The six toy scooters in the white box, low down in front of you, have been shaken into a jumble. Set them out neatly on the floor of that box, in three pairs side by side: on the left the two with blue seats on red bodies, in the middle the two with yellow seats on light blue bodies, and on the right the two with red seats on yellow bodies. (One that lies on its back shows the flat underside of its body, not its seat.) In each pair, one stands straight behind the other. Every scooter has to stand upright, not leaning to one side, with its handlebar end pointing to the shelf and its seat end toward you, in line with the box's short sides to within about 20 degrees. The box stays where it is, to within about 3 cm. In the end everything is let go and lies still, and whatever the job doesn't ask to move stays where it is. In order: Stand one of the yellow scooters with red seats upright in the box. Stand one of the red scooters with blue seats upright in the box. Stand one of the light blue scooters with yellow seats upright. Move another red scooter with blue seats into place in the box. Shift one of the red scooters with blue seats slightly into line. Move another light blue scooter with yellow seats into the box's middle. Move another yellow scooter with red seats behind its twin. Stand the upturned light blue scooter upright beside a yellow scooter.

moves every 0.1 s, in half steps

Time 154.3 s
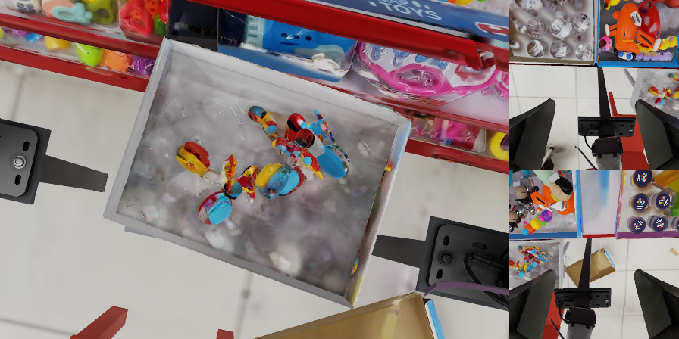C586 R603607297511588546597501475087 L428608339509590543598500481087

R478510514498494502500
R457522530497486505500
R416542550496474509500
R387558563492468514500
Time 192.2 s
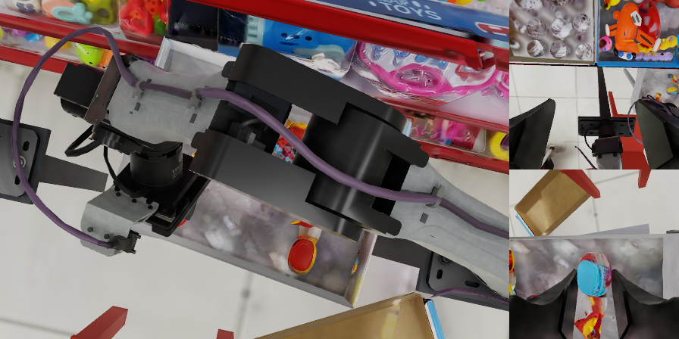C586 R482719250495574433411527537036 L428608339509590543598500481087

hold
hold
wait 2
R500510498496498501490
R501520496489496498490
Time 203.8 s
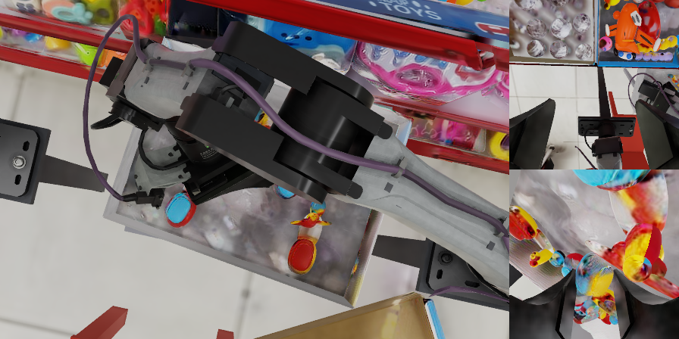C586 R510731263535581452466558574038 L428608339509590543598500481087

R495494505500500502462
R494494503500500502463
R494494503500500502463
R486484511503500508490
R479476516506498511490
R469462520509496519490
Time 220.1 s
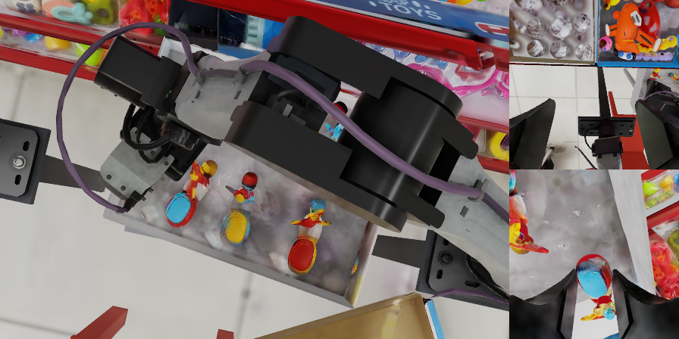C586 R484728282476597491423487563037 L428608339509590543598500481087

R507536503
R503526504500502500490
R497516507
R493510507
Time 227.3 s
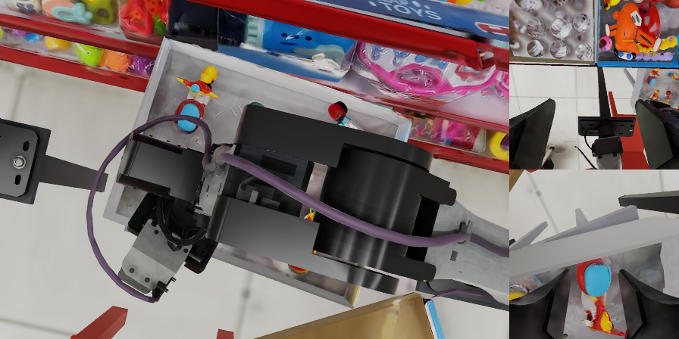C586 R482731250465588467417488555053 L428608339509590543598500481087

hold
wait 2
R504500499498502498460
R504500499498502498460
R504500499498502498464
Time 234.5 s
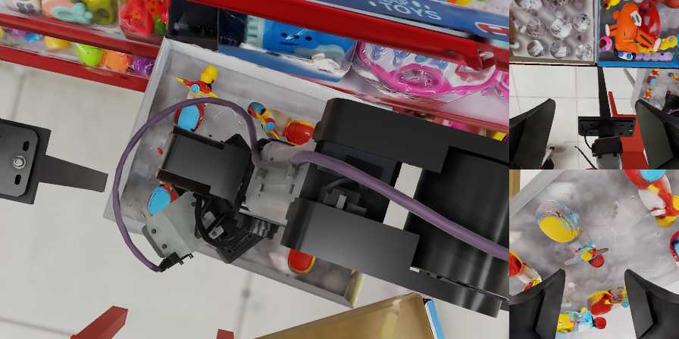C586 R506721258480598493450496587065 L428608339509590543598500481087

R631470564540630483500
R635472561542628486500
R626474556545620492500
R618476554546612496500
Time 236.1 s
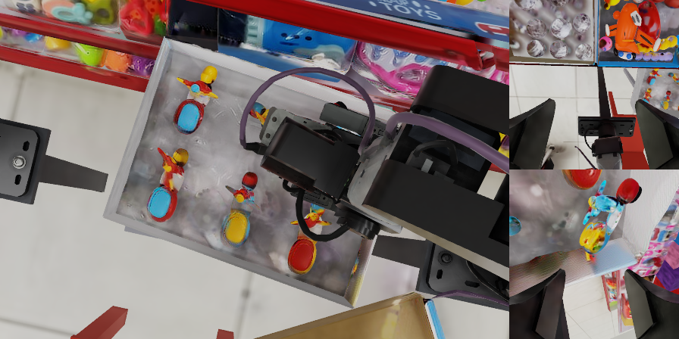C586 R544717266507595529537470588065 L428608339509590543598500481087

hold
hold
R499510504506502497494
R496520511513504494494
R497536515516502487500
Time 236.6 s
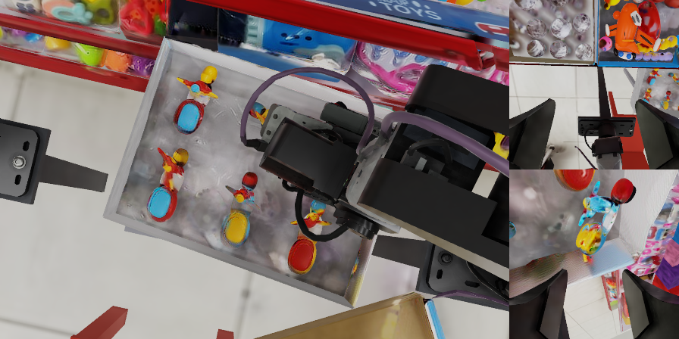C586 R544718267510594533538466586061 L428608339509590543598500481087

R495550517517498483500
R495554517510496488500
R495554519505496495500
R501548516
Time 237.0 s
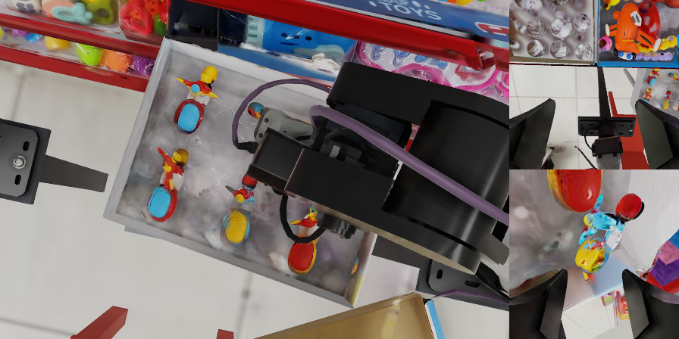C586 R544725269515592537535460585060 L428608339509590543598500481087

R504544513500496498500
R508534511499496496500
R511528506497496494500
R509520504497496494500
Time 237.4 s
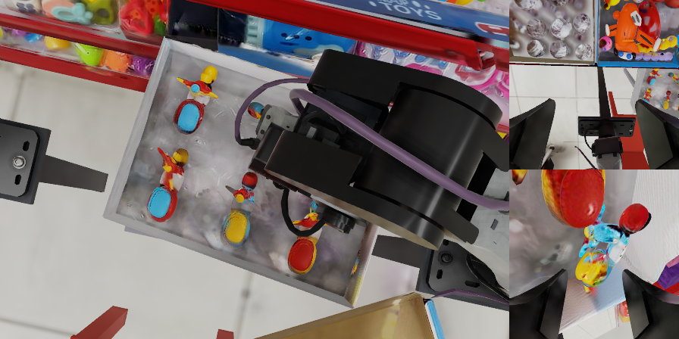C586 R545729270515592537536460585060 L428608339509590543598500481087

R509516503497496494500
R506514501497496494500
R508514499497496494500
R508514499497496492500
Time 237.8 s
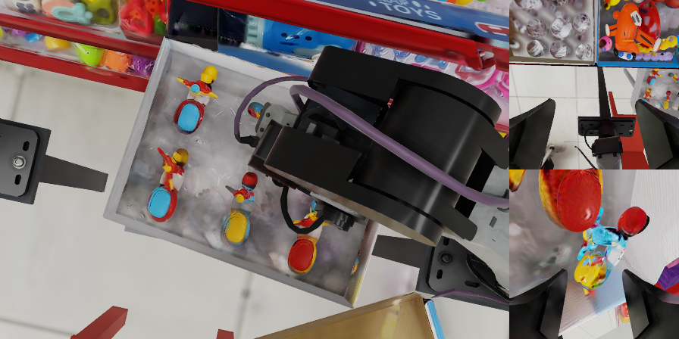C586 R545729271515592537536460585060 L428608339509590543598500481087

R509512496497496492500
R509510496497496494500
R508504497
R506502499
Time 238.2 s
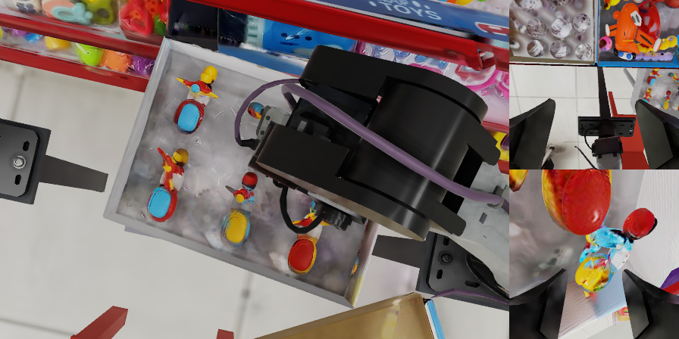C586 R545730271516592536533460586060 L428608339509590543598500481087

hold
hold
hold
hold
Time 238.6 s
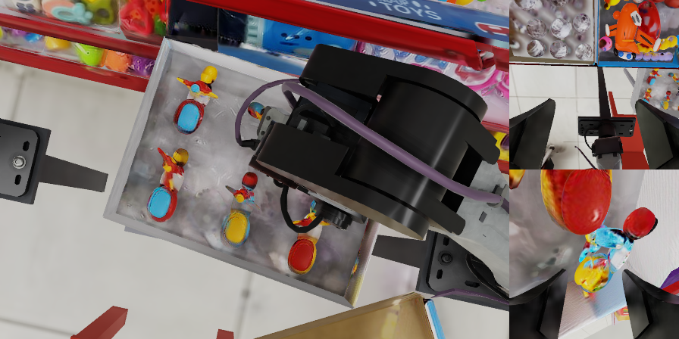C586 R546731271516592536533461586060 L428608339509590543598500481087

R500500498500500500460
R500500498500500500460
R500500498500500500460
R500500498500500500460
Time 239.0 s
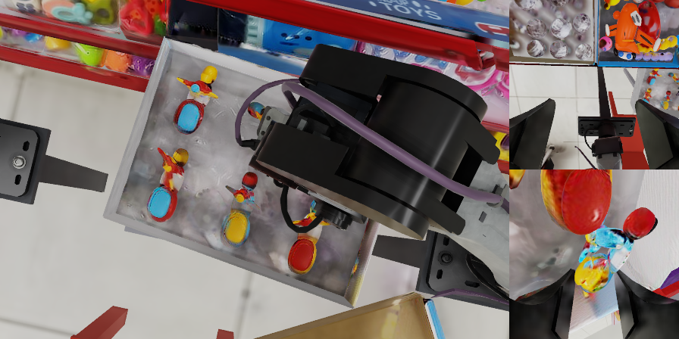C586 R546731271516592536533460586043 L428608339509590543598500481087

R500500498500500500460
R500500498500500500460
R500488498
R502478498
R506456497500500498490
R506436497499500496490
R505416493495498495490
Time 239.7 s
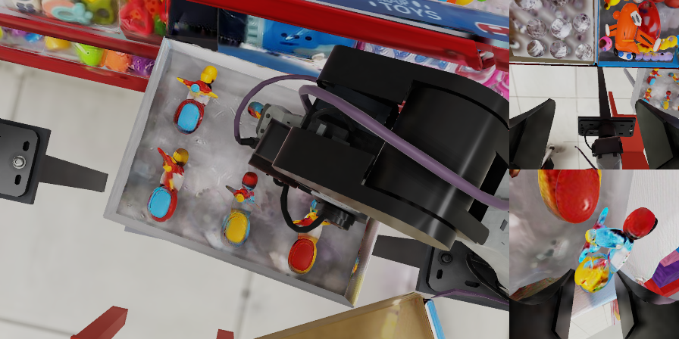C586 R545726271515592536533461586043 L428608339509590543598500481087

R506408489491494494490
R484420489472470483490
R465434488456446471490
R439458491437422465490
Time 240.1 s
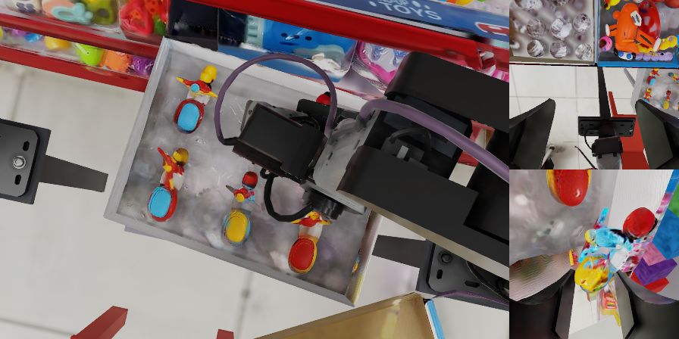C586 R539715273516594530520467592043 L428608339509590543598500481087

R428468487425406465490
R433480478417394466490
R449492467408390466490
R458492459403390471490
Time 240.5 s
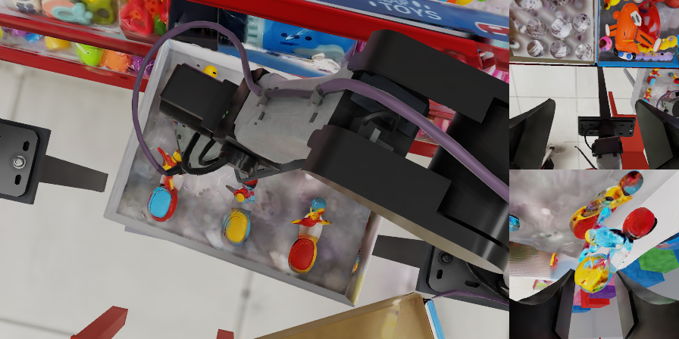C586 R521713277517598508471497596043 L428608339509590543598500481087

R458488457400392477490
R457486455400398488490
R459486455400404496490
R469494455405414503490
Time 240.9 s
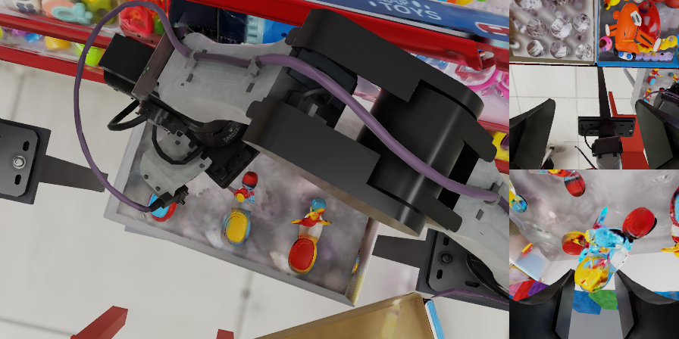C586 R507715278522596481429529564043 L428608339509590543598500481087

R476498458408424509490
R489506461432448504490
R494512467455470500490
R508500464471486495490
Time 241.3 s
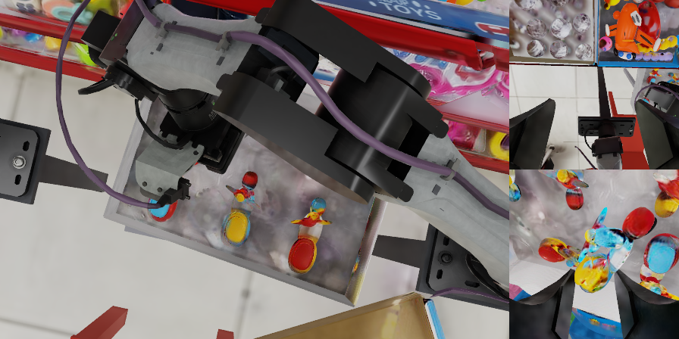C586 R501719278525590466414537534043 L428608339509590543598500481087

R512490467477496494490
R515484469481500493490
R513484469482500493490
R513484471482502493490
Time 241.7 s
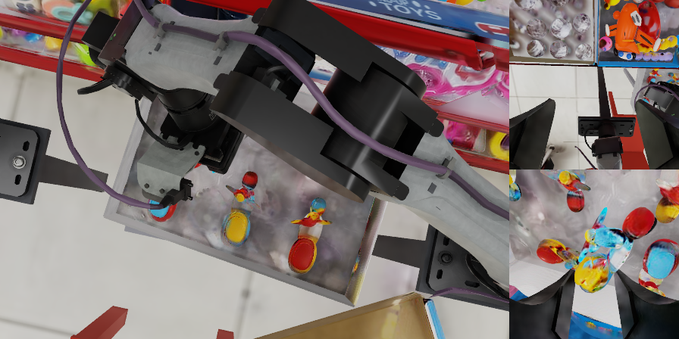C586 R501720277526590464413538532043 L428608339509590543598500481087

R513484471482502493490
R513486473484502493490
R514490479488502492490
R514494485493500493490
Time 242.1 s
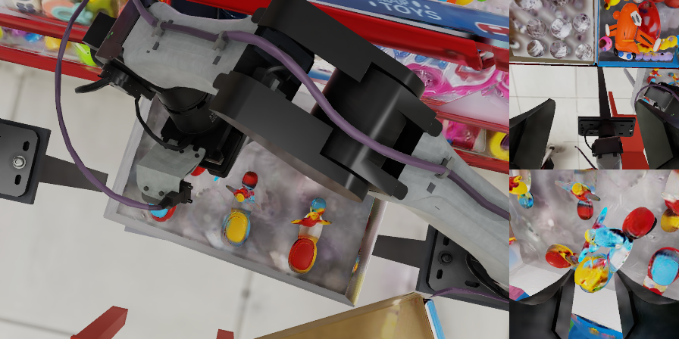C586 R502718275527587459414541530043 L428608339509590543598500481087

R509496492
R504498497
hold
hold
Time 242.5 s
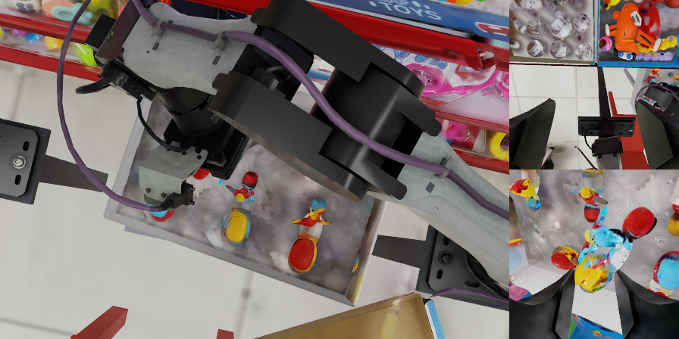C586 R503718274529586457415543529043 L428608339509590543598500481087

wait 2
R495516505502502502490
R492530510504502501490
R489548508507502503490
R489560508507504503490
R490558510507504505490
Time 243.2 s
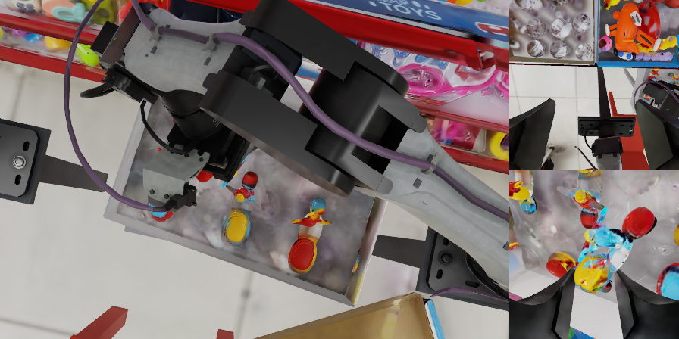C586 R504724273531584456416546529043 L428608339509590543598500481087

R486554513507502507490
R484538511507502507490
R484528511507502505490
R484518513507502507490
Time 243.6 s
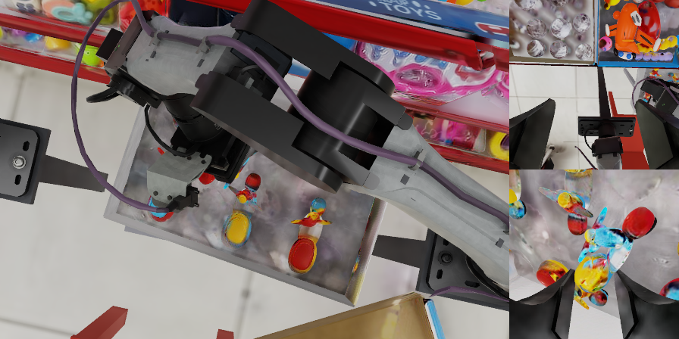C586 R505729273531584456416546529043 L428608339509590543598500481087

R484514513507502507490
R488512510507502505490
R488512510507502505490
R488510510507502505490
R488510510507502507490
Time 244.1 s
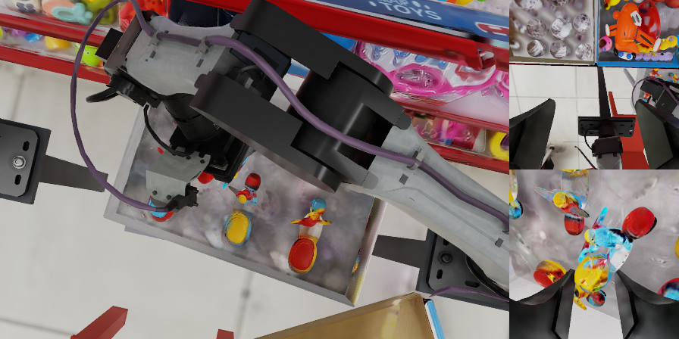C586 R504729273531584456416546529043 L428608339509590543598500481087

R488510510507502505490
R493506507507502503490
R499504504
hold
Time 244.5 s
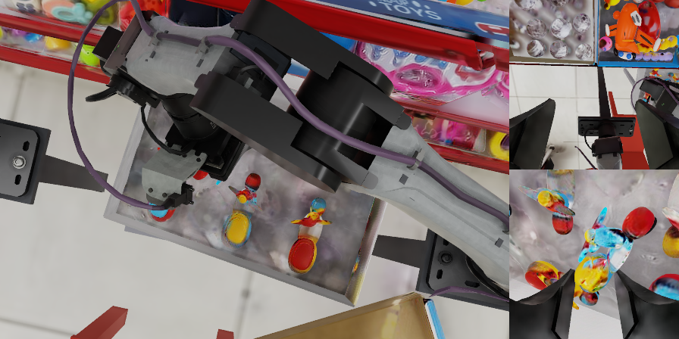C586 R502730274528586458415543531043 L428608339509590543598500481087

R504500501
R504500501
R504500501
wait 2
R502500500500500500514
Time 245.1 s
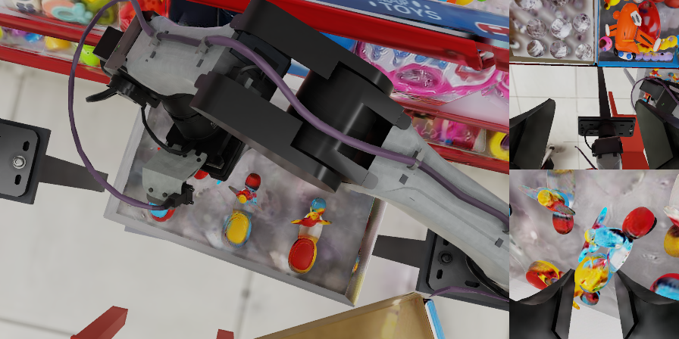C586 R503730274528586458416543531043 L428608339509590543598500481087

R502500500500500500511
R502500500500500500510
hold
R496496501
R496496501
R481490508503502506500
R466482514506504509500
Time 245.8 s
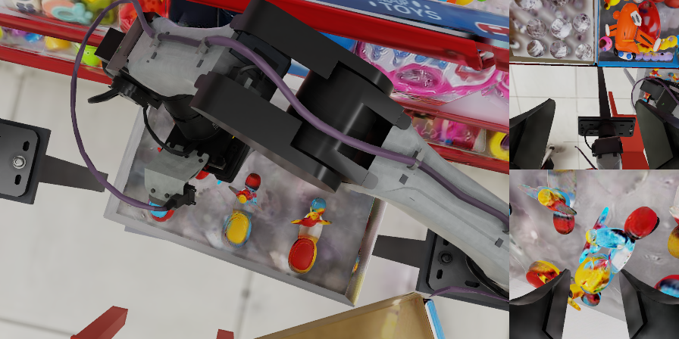C586 R503731274529586459416544532054 L428608339509590543598500481087

R448462526512508512500
R430442537521512514500
R441414533533528514500
R458388524543540513500
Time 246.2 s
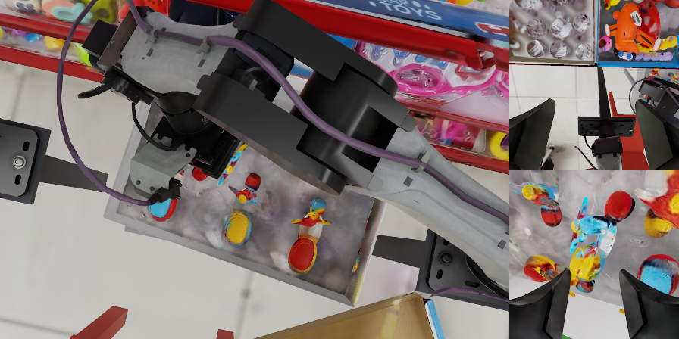C586 R500726277524590464418539542054 L428608339509590543598500481087

R500380502542548507509
R531392490537552501509
R549430491538556505506
R549458501540558509500
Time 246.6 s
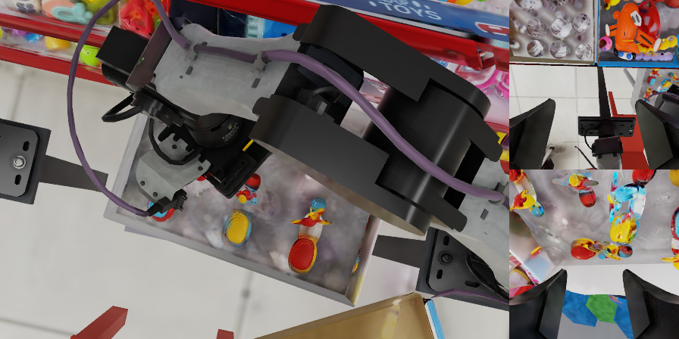C586 R509711273520595475432532566062 L428608339509590543598500481087

R543478511544560518500
R533486523547564526500
R525498528551568533500
R517506538554574539500
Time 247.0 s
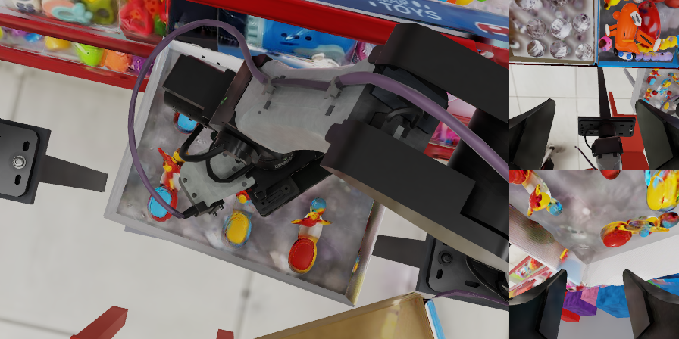C586 R524711269512599488453516587062 L428608339509590543598500481087

R492524548553574545500
R466534557554572549500
R456532551542556543500
R462524537530542533500
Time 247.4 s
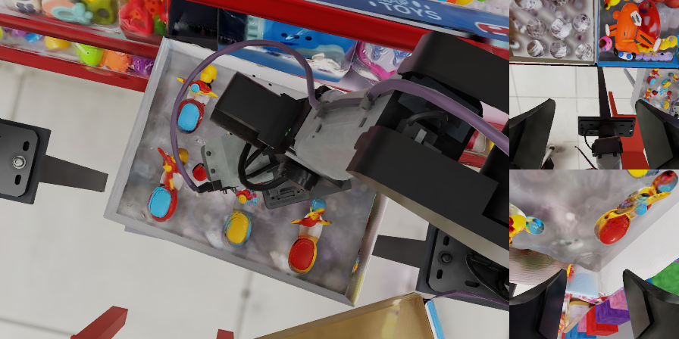C586 R528716271498600506480494598062 L428608339509590543598500481087

R469514528518526523500
R474508523511516516500
R477504520508510513500
R483502517508506509500
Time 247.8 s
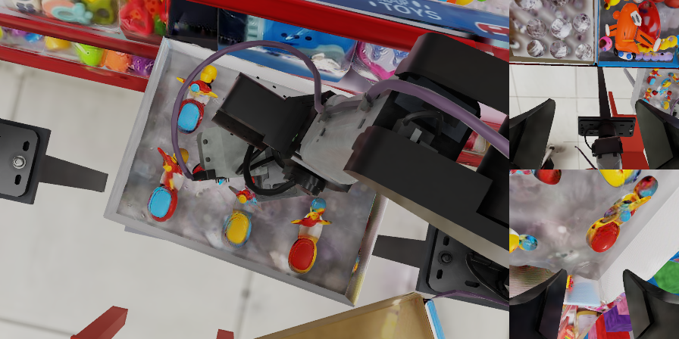C586 R525717272493599510488489599062 L428608339509590543598500481087

R487502517505504507500
R488502514505504505500
R492502512505504505500
R494502509
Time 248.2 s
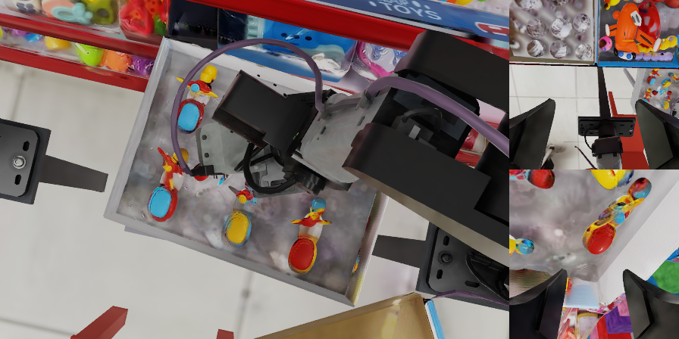C586 R525718273492599512489487599062 L428608339509590543598500481087

R495500505
hold
hold
hold
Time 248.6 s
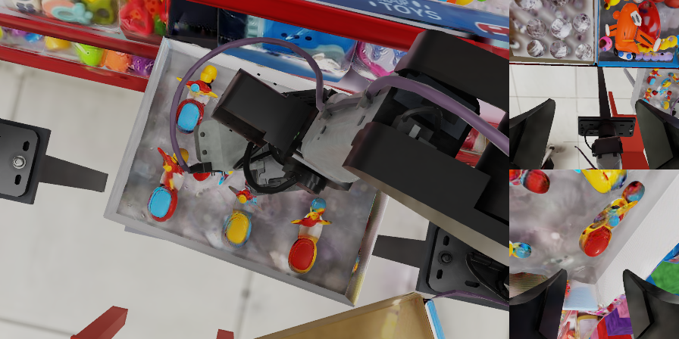C586 R524718274491599513490486599062 L428608339509590543598500481087

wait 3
R487506504506498509505
R472512511514498520505
R472518511514496524500
R472520513514494524500
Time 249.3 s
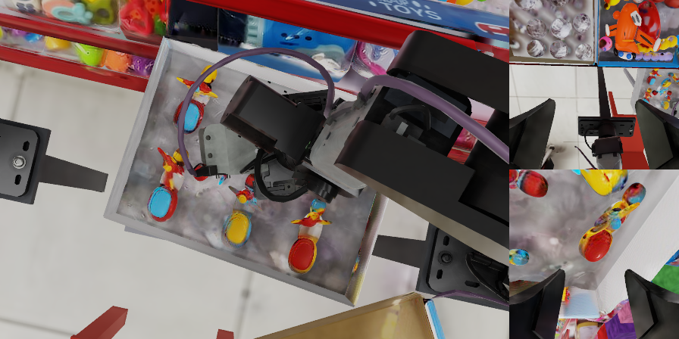C586 R524720274486598516491483598066 L428608339509590543598500481087

R474518513514494522500
R476516513514494520500
R478522514511494516500
R479526516508494513500
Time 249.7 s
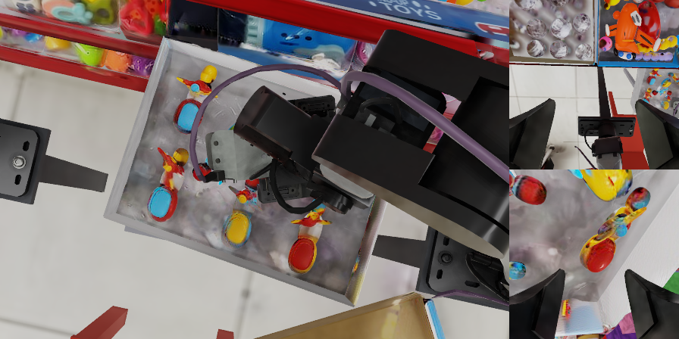C586 R525725274480596519492479597066 L428608339509590543598500481087

R479530518506494509500
R479530520505494507500
R479522520503494506500
R477516520503496506500
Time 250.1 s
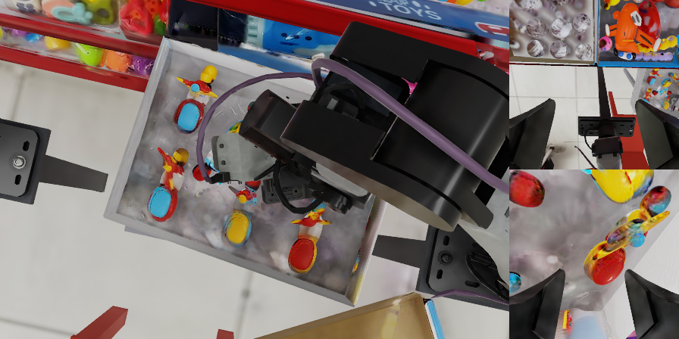C586 R526731274482596519492479597066 L428608339509590543598500481087

R475504519503494508500
R476500514503494508500
R476498513503494506500
R477498510503494506500
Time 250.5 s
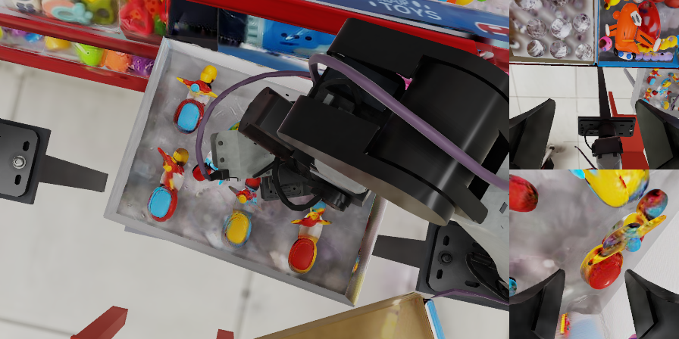C586 R526731275481596520492479597066 L428608339509590543598500481087

R477498510503494506500
R477498510503494506500
R481498509503496506500
R487498506
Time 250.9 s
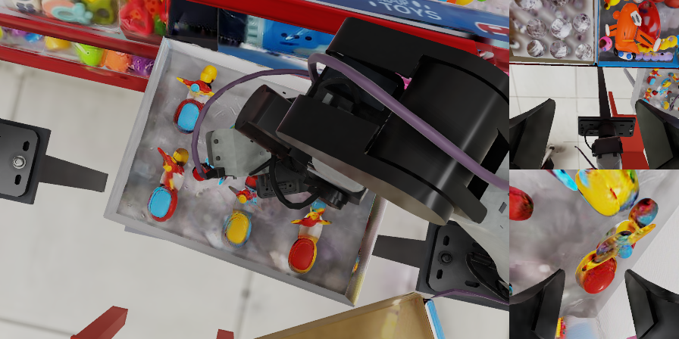C586 R524731276479596521491477597066 L428608339509590543598500481087

R492498501
hold
hold
hold
R500500498498500500460
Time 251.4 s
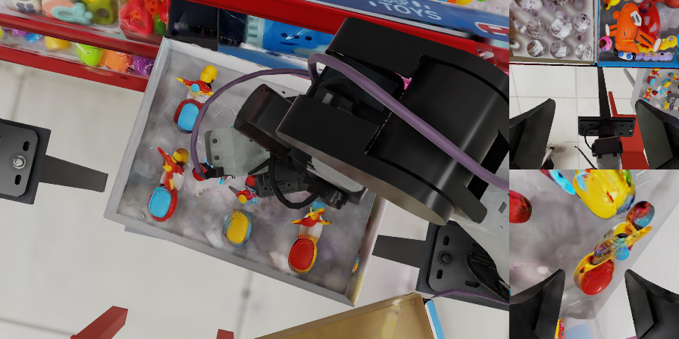C586 R524731276479595521491476597059 L428608339509590543598500481087

R500500500498500500460
R500500498498500500460
R500500498498500500460
R500500498498500498460
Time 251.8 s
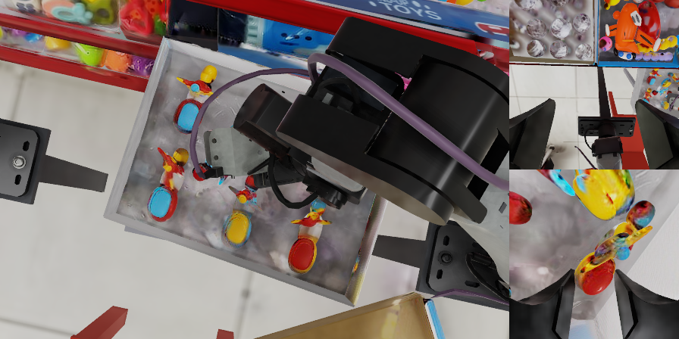C586 R523731276478595521491477597043 L428608339509590543598500481087

R500500498500500498460
R500488502502500500490
R502476502502500502490
R508454501502504498490
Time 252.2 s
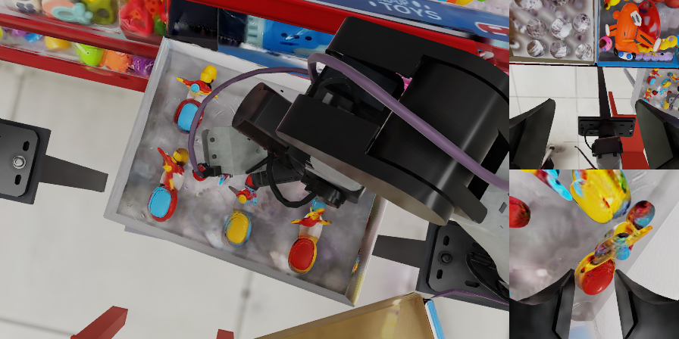C586 R523730277478595521491476597043 L428608339509590543598500481087

R513434496499504496490
R512414498497516496490
R519410494495530493490
R516422477488560490490
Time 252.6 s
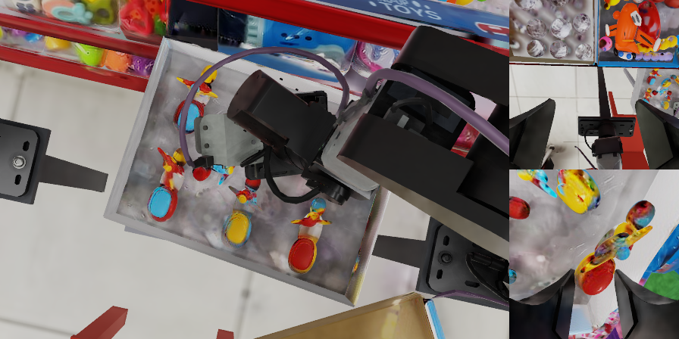C586 R520718278476594523498476597043 L428608339509590543598500481087

R509434460481586487490
R508450446483606487490
R514458432485618486490
R551482436494632487490
